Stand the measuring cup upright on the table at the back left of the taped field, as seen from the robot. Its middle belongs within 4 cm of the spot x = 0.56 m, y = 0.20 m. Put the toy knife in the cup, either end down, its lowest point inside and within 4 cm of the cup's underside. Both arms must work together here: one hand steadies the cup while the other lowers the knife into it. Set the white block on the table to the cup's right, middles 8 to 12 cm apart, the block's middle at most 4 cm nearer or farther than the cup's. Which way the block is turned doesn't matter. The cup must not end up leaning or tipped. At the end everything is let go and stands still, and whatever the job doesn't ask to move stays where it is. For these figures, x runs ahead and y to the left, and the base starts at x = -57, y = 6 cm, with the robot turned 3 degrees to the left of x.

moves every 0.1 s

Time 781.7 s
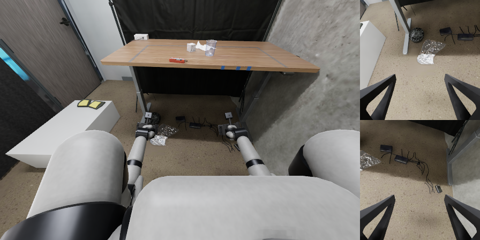C546 R585657384512566574597478504089e575604266 L445657383486566574598520501089e456604265

R500493500e500493500 L500493500e500493500
R501486500e500486500 L501488498e501487499
R501480500e500480500 L501483498e501481499
R502477500e500478500 L500480499e501479500
R502478500e500478500 L500479499e501478500
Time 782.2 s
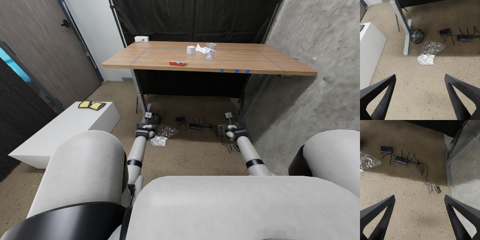C546 R585657384512566574597478504089e575604266 L445657383486566574598520501089e456605265

R501478500e500478500 L500480499e500479499
R500478500e500478500 L500480499e500479499
R500478500e500478500 L500480498e501479499
R501478500e500478500 L500480499e501479499
R501478500e500478500 L500480499e501479499
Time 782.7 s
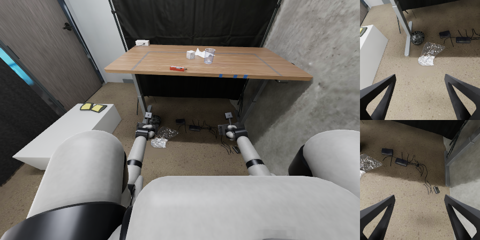C546 R585657384512566574597478504089e575604266 L445657383486566574598520501089e456605265

R501478500e500478500 L500480499e500479499
R501478500e500478500 L500480498e500479499
R501478500e500478500 L500480498e500479499
R500478500e500478500 L500480499e501479499
R500478500e500478500 L500480499e501479500
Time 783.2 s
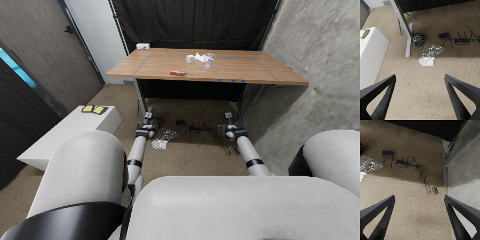C546 R585657384512566574597478504089e575604266 L445657383486566574598520501089e456605265

R500478500e500478500 L500480499e501478499
R500478500e500478500 L500480498e500478499
R501478500e500478500 L500480498e500479499
R501478500e500478500 L500480498e501479499
R500479500e500478500 L500480499e501479500
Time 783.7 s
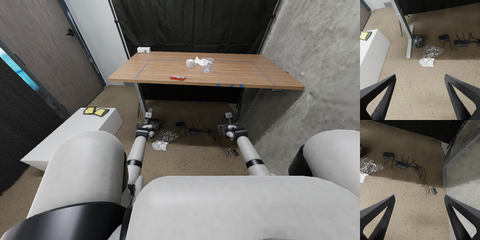C546 R585657384512566574597478504089e575604266 L445657383486566574598520501089e456605265

R500478500e500478500 L500479499e501479500
R500478500e500478500 L500480499e500479500
R500478500e500478500 L500480499e500479500
R500478500e500478500 L500480499e501479499
R500478500e500478500 L500480499e501479499
